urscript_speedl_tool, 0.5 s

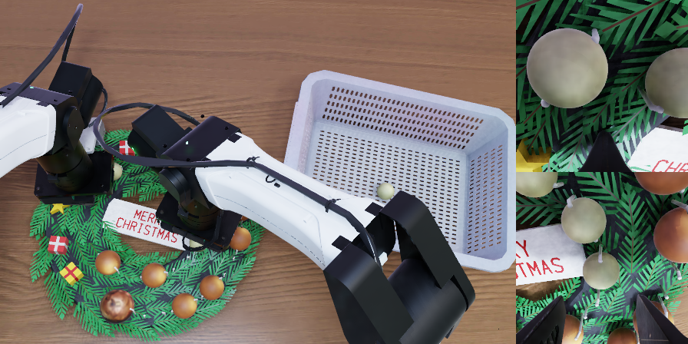R 1 755 239, 0 100 -2, 92 -1 -38, 42. L -166 803 302, 10 99 -4, 99 -10 6, 0. Camera 833, 10 91 41, 99 -11 0

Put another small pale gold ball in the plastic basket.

speedl(in_tool([-0.001, 0.001, 0.078, 0.00, 0.00, 0.00]), a=5) # right
rq_move(157) # right
speedl(in_tool([0.000, 0.000, 0.000, 0.00, 0.00, 0.00]), a=5) # left
rq_move(255) # left
